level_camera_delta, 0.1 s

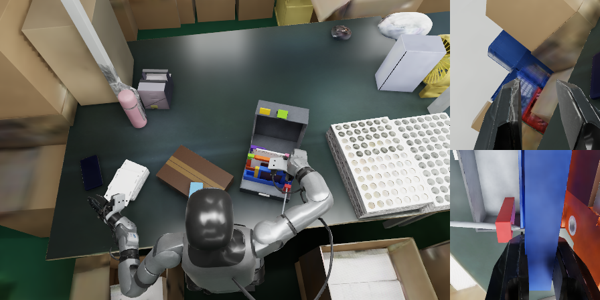R 231 1012 420, 0 100 2, 25 -2 97, 17. L -501 949 318, -75 -15 65, 31 78 54, 29. Camera 1120, -2 88 47, 100 2 0

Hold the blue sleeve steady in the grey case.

R500500500500500500483 L499505487496504511499
